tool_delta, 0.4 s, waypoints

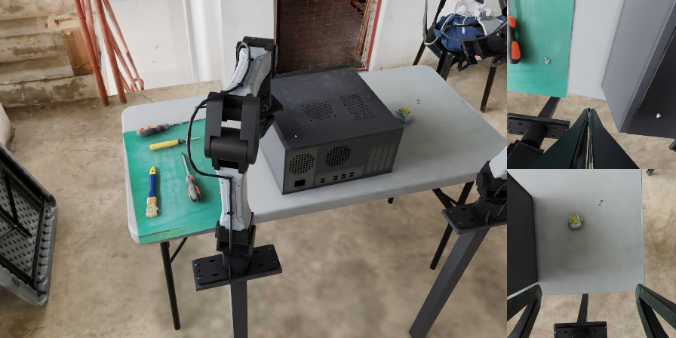R 608 604 1047, -10 90 43, 98 1 21, 98. L 15 700 872, 2 100 8, 87 -6 49, 4. Camera 906, 0 69 72, 100 0 0

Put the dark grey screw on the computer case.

R500500500 L448655498497498536496
